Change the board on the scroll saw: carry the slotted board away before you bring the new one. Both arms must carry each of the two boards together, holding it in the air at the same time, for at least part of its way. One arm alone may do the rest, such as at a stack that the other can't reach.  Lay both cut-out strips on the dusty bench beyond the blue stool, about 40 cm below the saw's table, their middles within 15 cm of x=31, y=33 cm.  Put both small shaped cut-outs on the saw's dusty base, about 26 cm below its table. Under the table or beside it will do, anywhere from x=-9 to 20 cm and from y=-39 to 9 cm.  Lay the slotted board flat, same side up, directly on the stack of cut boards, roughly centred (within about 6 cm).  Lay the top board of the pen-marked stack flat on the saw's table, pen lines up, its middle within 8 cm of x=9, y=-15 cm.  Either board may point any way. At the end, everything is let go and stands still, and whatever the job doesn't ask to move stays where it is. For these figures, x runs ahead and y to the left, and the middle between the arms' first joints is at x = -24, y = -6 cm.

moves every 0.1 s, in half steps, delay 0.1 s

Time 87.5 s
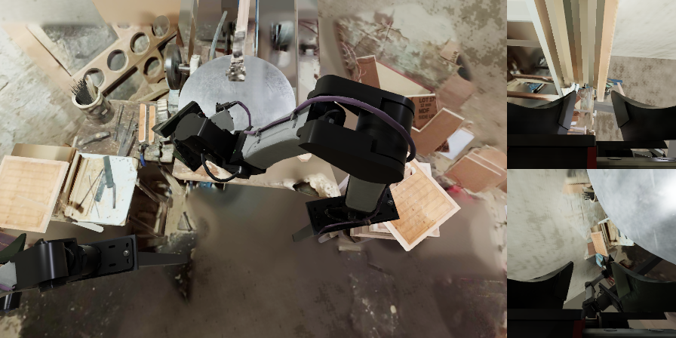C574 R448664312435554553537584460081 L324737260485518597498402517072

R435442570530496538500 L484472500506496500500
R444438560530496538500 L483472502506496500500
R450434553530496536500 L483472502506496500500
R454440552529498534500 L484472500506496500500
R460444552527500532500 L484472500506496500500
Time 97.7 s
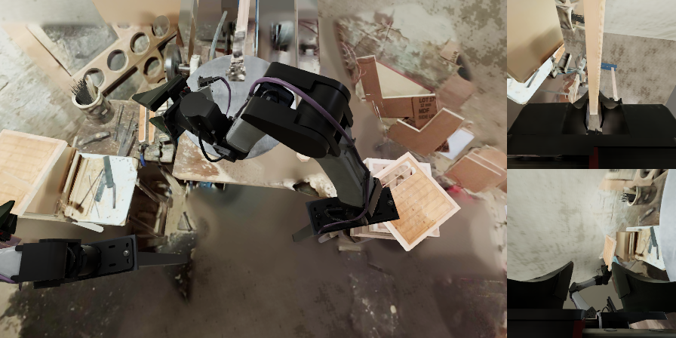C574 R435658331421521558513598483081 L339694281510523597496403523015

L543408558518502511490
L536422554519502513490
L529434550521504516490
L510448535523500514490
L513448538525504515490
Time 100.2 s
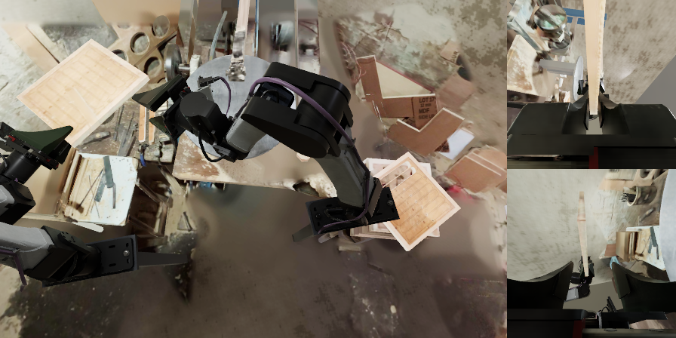C574 R435658331421521558513598483081 L396654315549511586497401515015

L498466500533510533490
L498468500533510533490
L498470500533510533490
L498470500533510533490
L498472500531510532490
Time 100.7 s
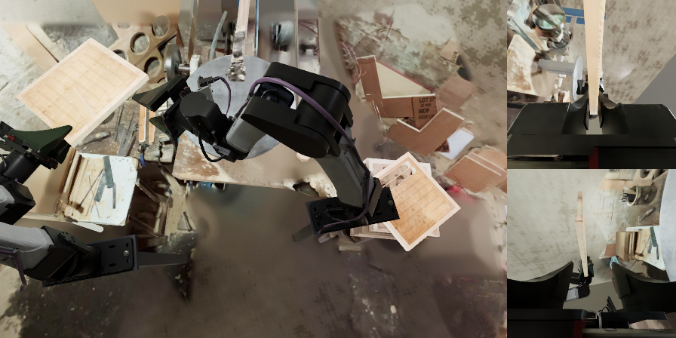C574 R435658331421521558513598483081 L396653315549510586496401514015

L498474500531508532490
L498476500529508532490
L498476500531508532490
L498476500529508532490
L498476500529508532490
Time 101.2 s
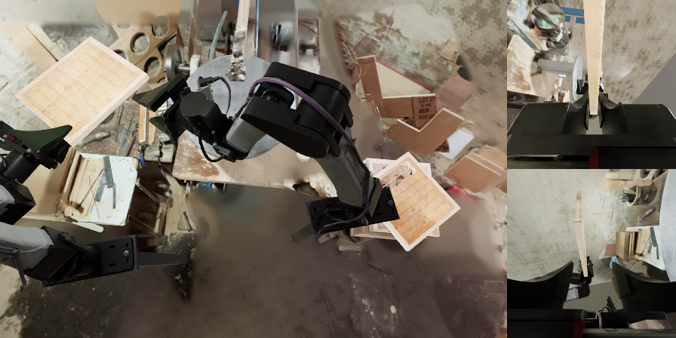C574 R435658331421521558513598483081 L397652315550510586497401513015

L496476499529508532490
L498476500529508532490
R482488516505500505500 L498476500529508532490
R461476532508500508500 L498476500529508532490
R446474544512502511500 L498476501529508532490
R447478547512502511500 L496476501529508532490
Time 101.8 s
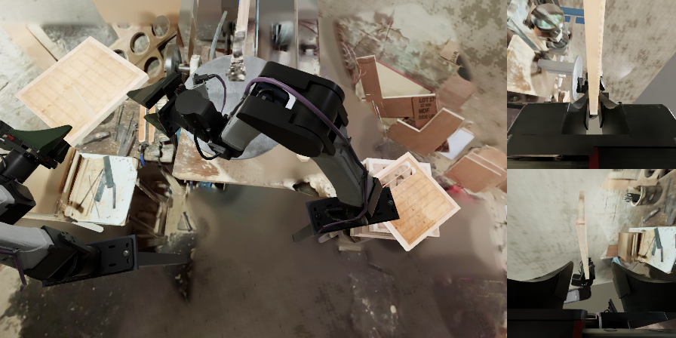C574 R431656334421517559510598485081 L397652315550510586497401513015

R457488541508502508500 L496478501529508532490
R474498529505502505500 L495478503529506532490
R480498524505502503500 L493478502529506532490
R482500522505500503500 L493478502527504532490
R480500522 L493480502527504532490
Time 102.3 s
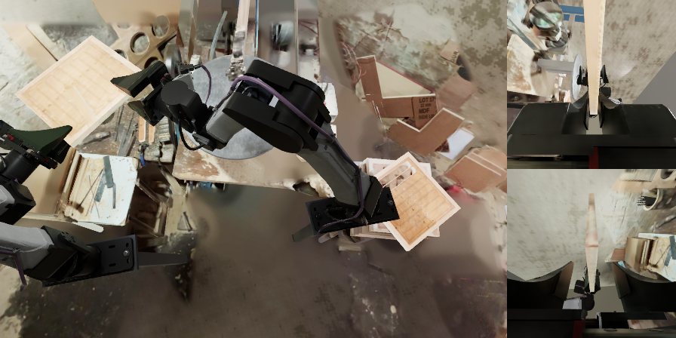C574 R423653340421510560504599489081 L397652315551509586498401512015

R484502521503502503500 L493480504528504530490
R490502516 L493480504526504529490
R490504514501500502500 L493480504526504529490
R490504514 L493480502524504527490
R488504516503500503500 L493480502524504527490
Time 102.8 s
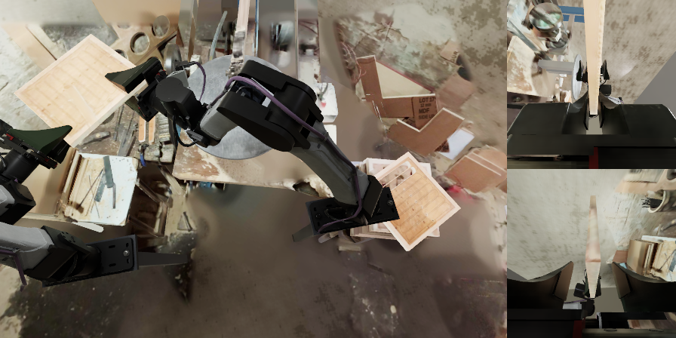C574 R419653343421507561501600491081 L397652315551509586499401511015

R490504514 L493480502524504527490
R493504511 L493480502524504527490
R499502506 L493482502524504527490
R500500506502500500460 L493482504524504527490
R501500504502500500460 L493484504522502526490
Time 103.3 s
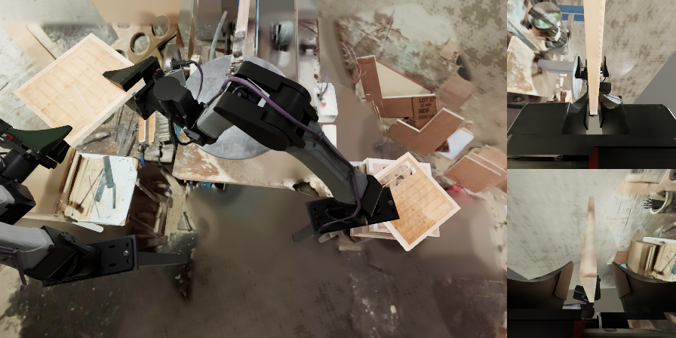C574 R417654344421506561500600491073 L397651314552508585500400509015

R501498504502500500460 L492486506521502524490
R501500504502500500460 L490486506519500521490
R503500505502500500466 L490486508517500521490
R501506504500500498487 L490486508517500521490
R503504505500500498487 L490488508517500521490
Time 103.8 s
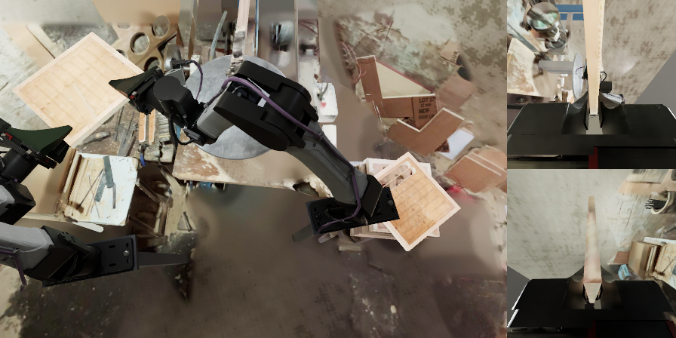C574 R417653344421505561499600492014 L398651314553508585502400507015

R501504504500500498487 L490488508517500521490
R501504504 L490488508517500521490
R503504505 L490488508517500521490
R501504504 L490488508517500521490
R501504504 L490488508516500520490
R503504505 L490488508516500518490
R503504505 L492488506516500518490
R503506505 L492488506514498518490
R503506505 L492490506515498516490
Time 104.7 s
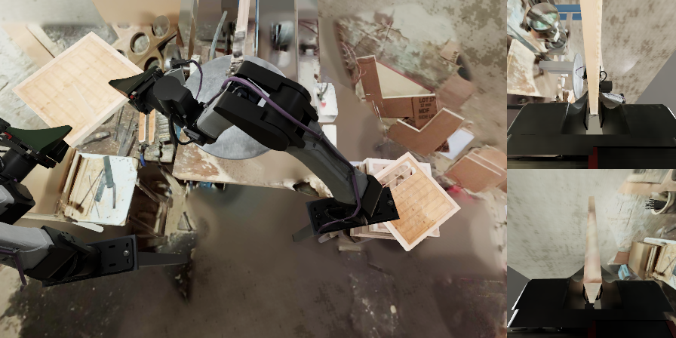C574 R417653344421504561499600492014 L398651314553507584504400506015

R503506505 L492490506515498516490
R503506505 L492490506515498516490
R503508505 L492490506513498516490
R503508505 L492490506513498516490
R503508503 L492492506513498516490
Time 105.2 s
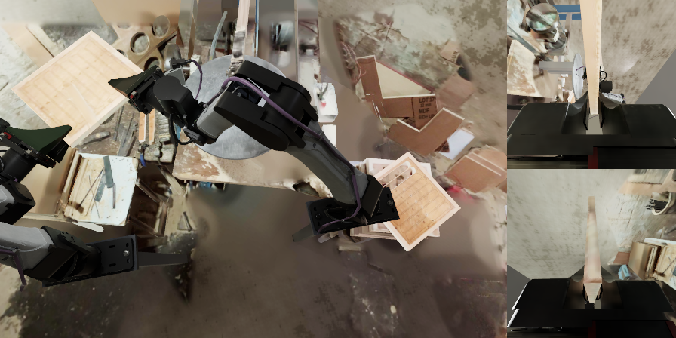C574 R417652345421504561499600493014 L398650314553507584504400506015

R503508503 L492492506513498516490
R501508502 L492492506513498516490
R501508502 L492490506513498516490
R503508503 L492492506513498516490
R503508505 L492492506513498516490
R503508503 L492492506513498516490
R503508503 L492492506513498516490
R501508502 L492492506513498516490
R503510503 L492492506511498515490
R503510503 L492494506509498513490
R501510502 L492494506509498513490
R501510502 L492494506508498510490
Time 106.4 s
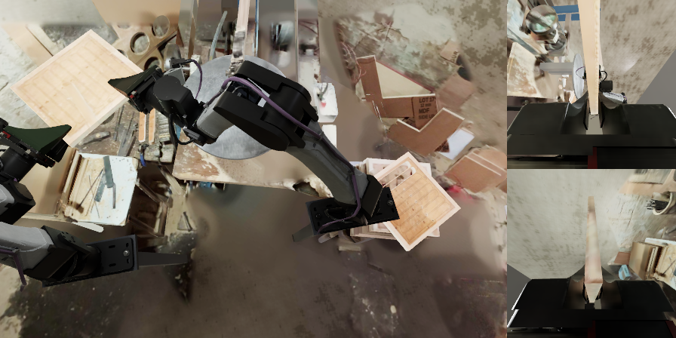C574 R417652345421503561499600493014 L398650314553506584506400504015

R503512503 L493494504508498510490
R512512501497504497490 L501496504508500510490
R523512498497506497490 L509498504506504510490
R548514491495514495490 L524498504502510507490
R568514482495520495490 L539500501501516504490
R591512475494526492490 L553502501498522500490
R597504473494530490490 L560500500495524497490
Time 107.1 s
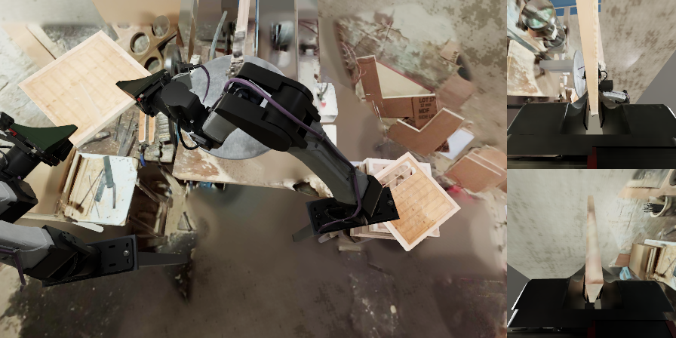C574 R423653344424503565497600492015 L402651315558507581508400502016

R604502472494532490490 L564500500493526496490
R604500472496534491490 L564502500491526496490
R604496472498534491490 L565500502493528496490
R604492472500536492490 L567500504491528496490
R604490470500536492490 L567502504491528494490
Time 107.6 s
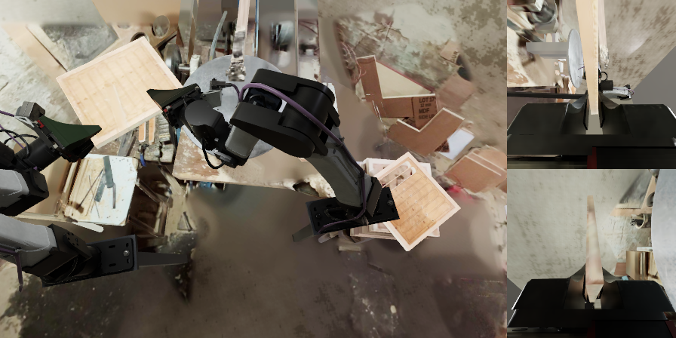C574 R442655339438508578498599489015 L415652315573508568507400504016

R602490470498534491490 L569506505487526493490
R594492472498532491490 L565510504487524493490
R585492474500530492490 L558510506487520493490
R565488479502524492490 L544508505487514493490
R551486484501518494490 L534508504489510495490
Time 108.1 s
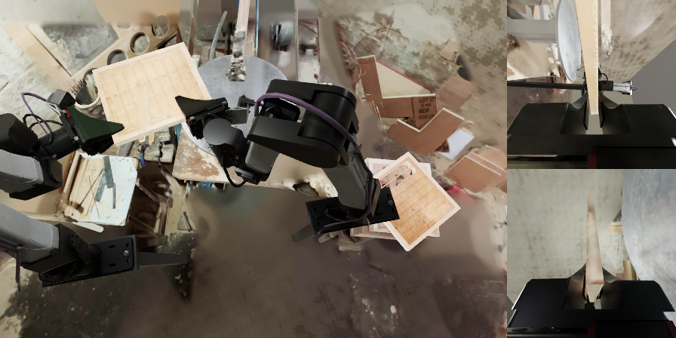C574 R459655335454511588498599487015 L428652316585508553506400506016

R534484488503512495540 L520506503489504495490
R523486491503508495540 L512506501489500495490
R517486490503506497540 L508508500487498495490
R515486489501504496530 L504508501483498494490
R514486487500502498525 L504508499481498493490
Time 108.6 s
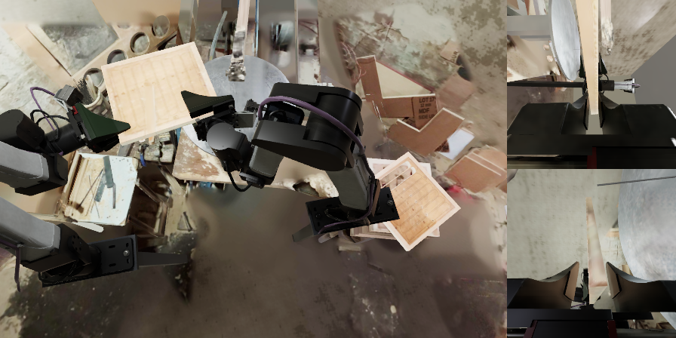C574 R463655334460511591499599488063 L431652316587507549507400502016

R512488486500500498512 L504508499481498493490
R512488486 L504508499479496493490
R512488486 L504508499477496492490
R512488486 L504508499478496490490
R520486462501496496500 L504508499478496490490
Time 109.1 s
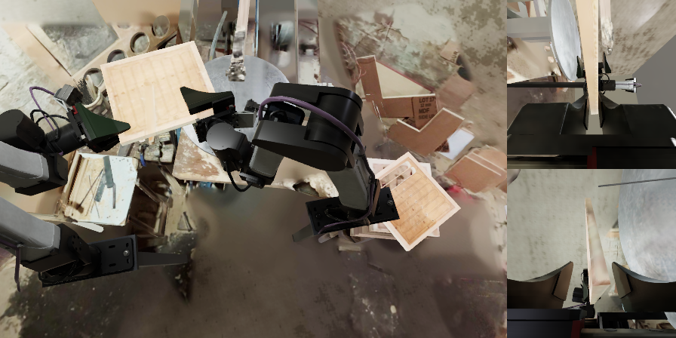C574 R463655334460511591499599488082 L431652316587507549508400500016

R529482435500490494500 L504508499478496490490
R544478408500482494500 L504508499476496490490
R551474395500478494500 L504508499476496490490
R553474396499482489500 L522514501475506492490
R548474397498486485500 L538518505477514492490
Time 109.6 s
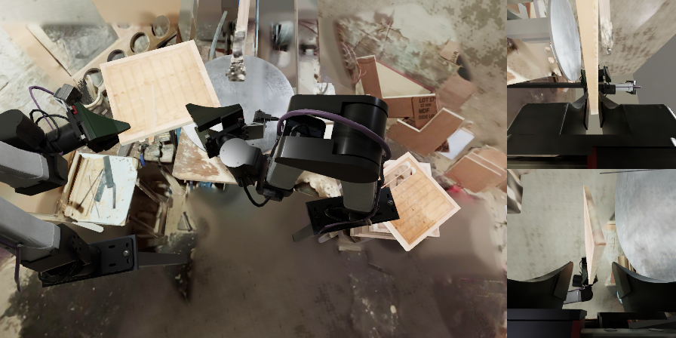C574 R468653321451513586504599487082 L431652316587507549508400499016

R547478402497492481500 L566526506481526495490
R553492412494496476500 L585534505480534497490
R557512430493502471500 L596540497480538499490
R558526442493504469500 L598544496481538501490
R556536458497506470500 L587554491477532500490
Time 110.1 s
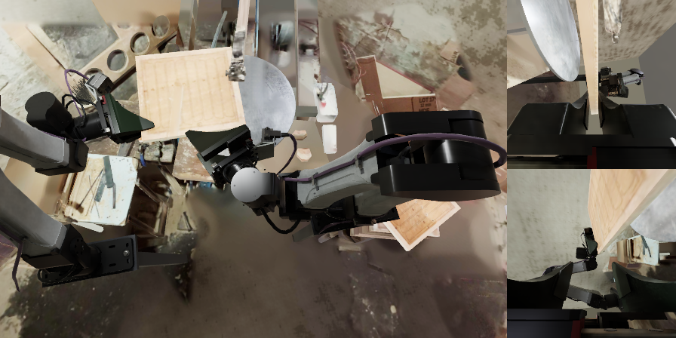C574 R471643302442516580507599486082 L444654318595507532510401492016

R549532467499506473500 L576562486473528501490
R542522480499506479500 L553566486469518500490
R535510484500506485500 L534560488471512501490
R527500492502506492500 L516554492471504501490
R519494497501506496500 L508548494475502500490
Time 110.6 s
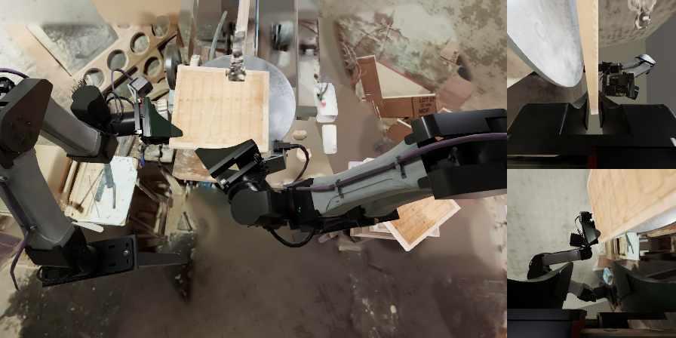C574 R476648294444526579522596484082 L458665317599509512510401491016

R516492502502506499500 L504544493478500499490
R514488501 L504542491478500499490
R512486501 L505538487478500499490
R510486500501504504500 L505538487475500500490
R510486500 L503534486473498501490
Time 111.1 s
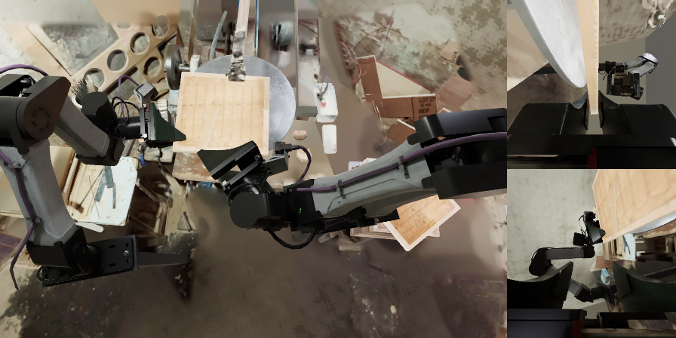C574 R477649294446527579524596484082 L459671317599508510509401491015

R510486500 L503528486473498501490
R510486500 L505522489473496501490
R510486500 L505522489473496501490
R510488500 L505522489473496501540
R508496500 L505522489471496501540
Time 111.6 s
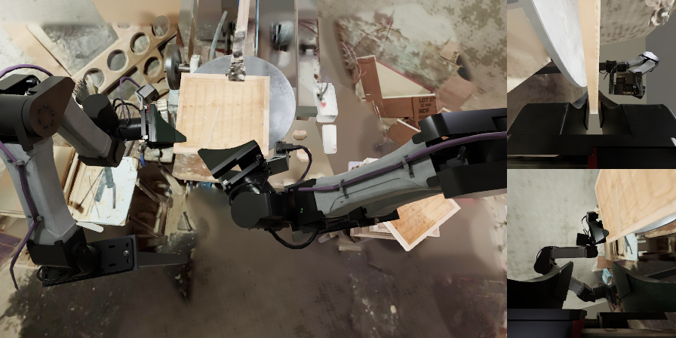C574 R478647294445527579522596483082 L459672317599507510508401490015

R506502500 L505522487468496502540
R504504499 L503524486464496503522
R502502499 L504528484458496502518
R502502500 L504526484456496503508
L504526484454496503500
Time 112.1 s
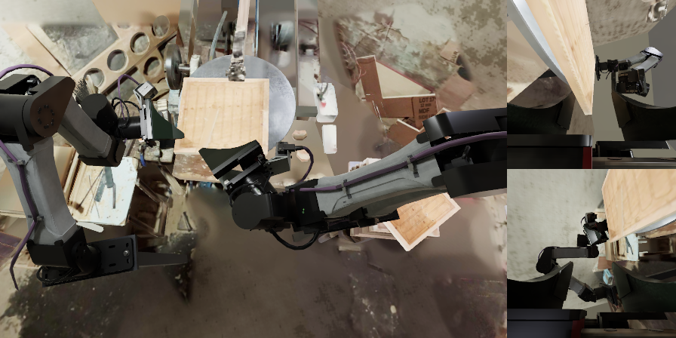C574 R478647294446526580521596483082 L459672318599506510508402482075

L504528483452496502500
L504528483450496502500
L504526483450496502500
L504526483450496502500
L504528483450496502500
L504528483450496502500
L504528483450494502500
L504528483450494502500
L504528483450494502500
L505530481448494501500
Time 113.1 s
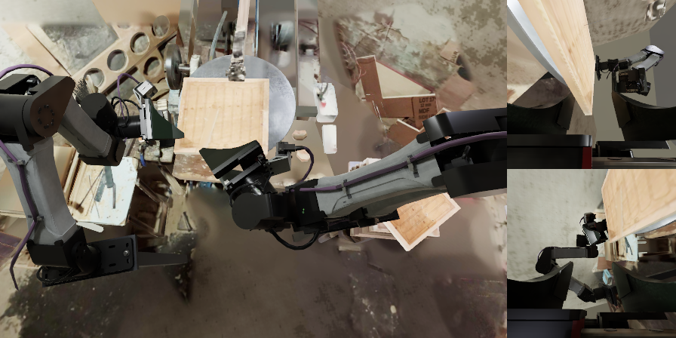C574 R479647294446526580522596483082 L459671318599506510508402480075

L505530481448494503500
L505530481448494503500
L505532481446494503500
L505532481446494503500
L505532481446494503500
L503532480446494503500
L505532481446494503500
L503532480448494503500
L502532482448494503500
L502532482448494503500
L502530482448494503500
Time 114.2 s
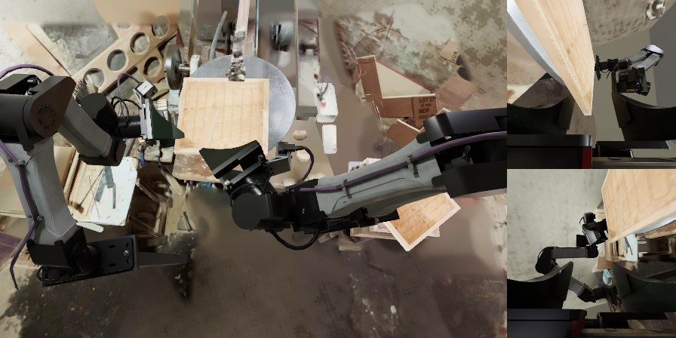C574 R479647294446526580522596483082 L459671318599506510508402480075

L502530482448494503500
L502530482448494503500
L502530482450494504500
L502530482450494502500
L502530482450494502500
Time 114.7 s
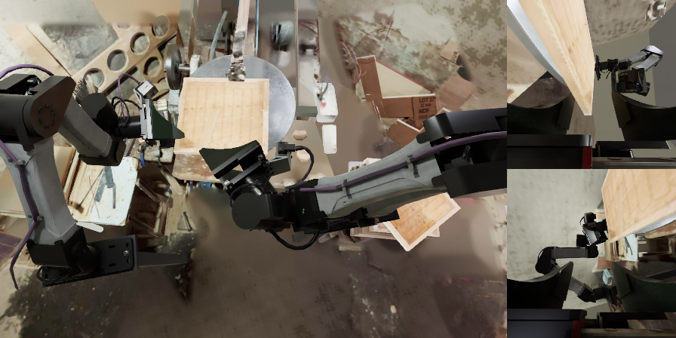C574 R479647294446526580522596483082 L459671318599506510508402481075

L502530482452494502500
L502530482454494503500
L502530482454494503500
L485530494454488503500
L468530506454482501500
L446530517452474500500
L429530528453466499500
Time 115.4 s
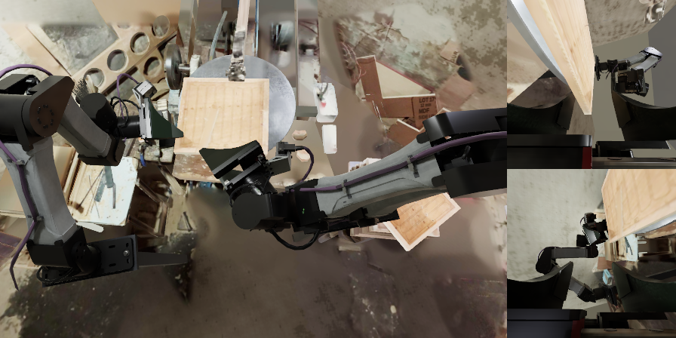C574 R479647294446526580522596483082 L457671319599506512508402482075

L419524529453464499500
L418520525453464497500
L420516521454466495500
L419496519454464493500
L415474518457464491500
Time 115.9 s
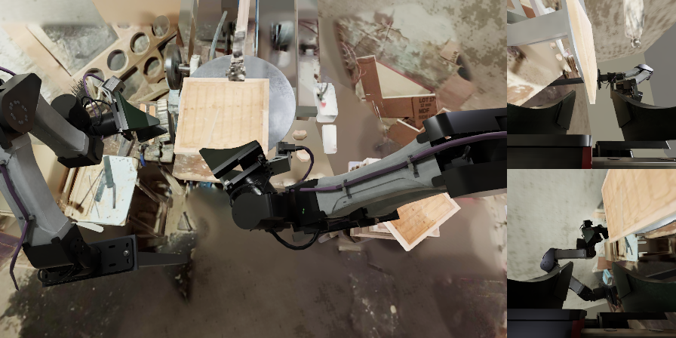C574 R479647294446526580522596483082 L441672327595506531511402486075

L424460514459468490500
L434460508460470488500
L457478498456478487500
L470494488452482484500
L484506488452486484500
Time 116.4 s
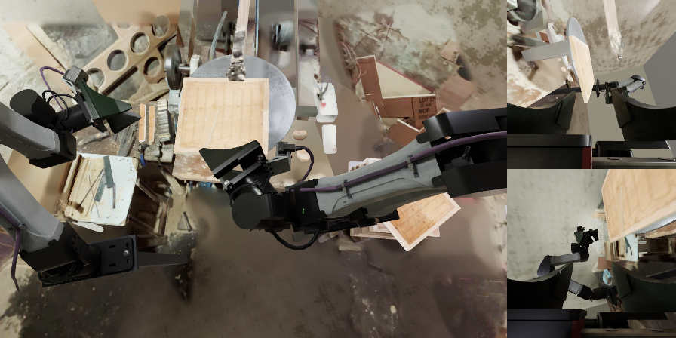C574 R479647294446526580522596483082 L427661332589506546514402485075

L493514486454488484500
L497518487454490484500
L497518487456490485500
L497516487458490485500
L497516489460490486500
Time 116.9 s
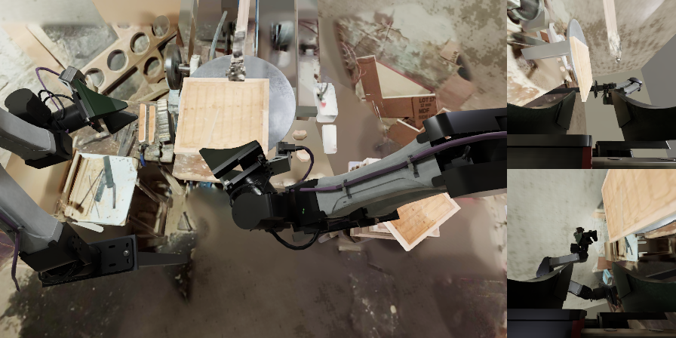C574 R479647294446526580522596483082 L426661332588506547513402488075

L499514489460490486500
L497514489460490486500
L497514489460490486500
L497514489460490486500
L497514489460490486500
L497514489460490486500
L498514493464492487500
L499514498468492488500
L500514498473496491500
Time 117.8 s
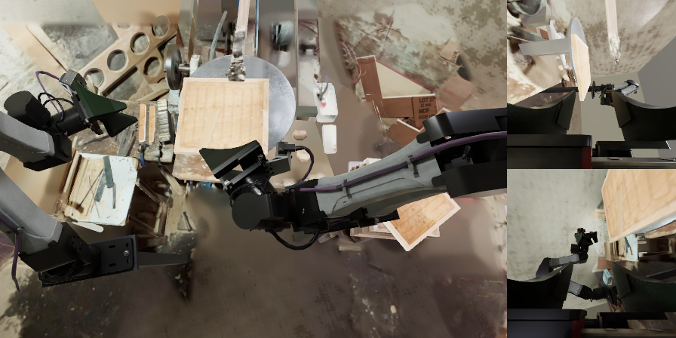C574 R479647294446526580522596483082 L425661331587507548511401495075

L501514496477496492500
L500514498479498493500
L500512498481498493500
L500512498483498494500
L500512498483498494500
L500512498483498494500
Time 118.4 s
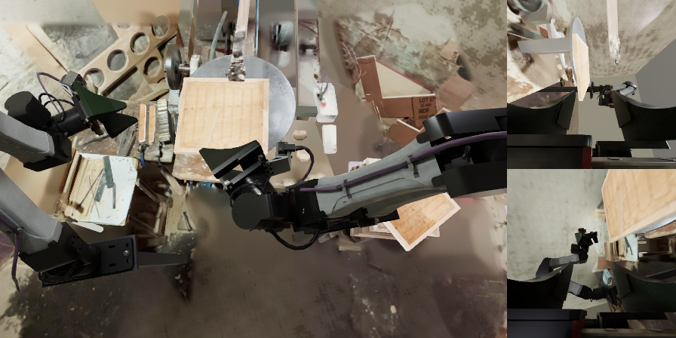C574 R479647294446526580522596483082 L425661331587508549510401498075

L500512498483498496500
L500514498483498496500
L500514498483498496500
L500512498484498496500
L500512498486498497500
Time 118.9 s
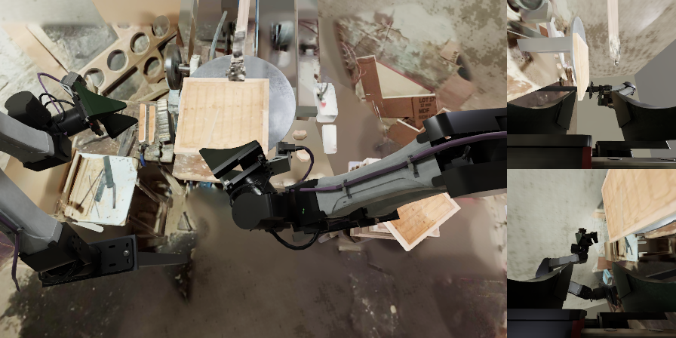C574 R479647294446526580522596483082 L425661331587508549509400500075

L500512498486498497500
L500512498486498497500
L500512498486498497500
L500512498487498495500
L500512498487498495500
L500510498487498495500
L500510498488498497500
L500512498488498497500
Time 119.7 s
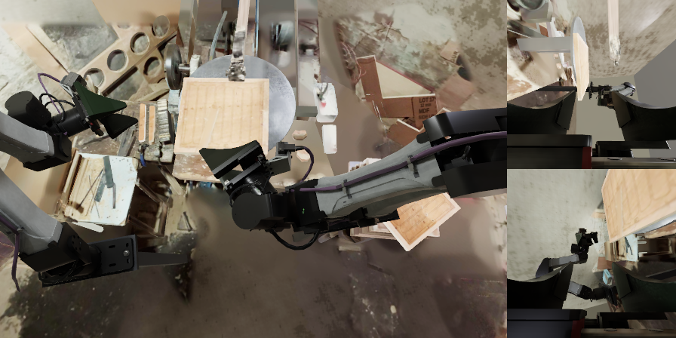C574 R479647294446526580522596483082 L425661331587508549509400501075

L500512498488498497500
L501510496488498497500
L501510496489498495500
L501510496489498495500
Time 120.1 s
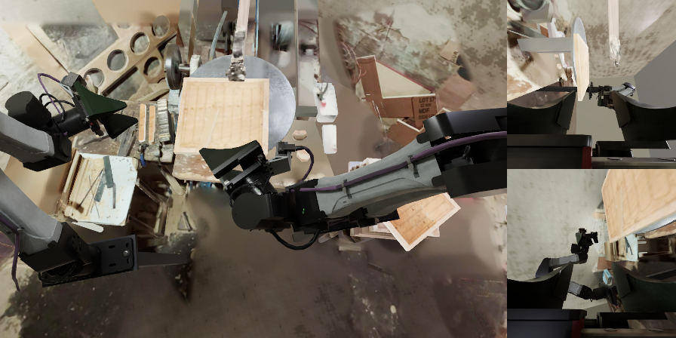C574 R479647294446526580522596483082 L425662331587508549509400501075

done
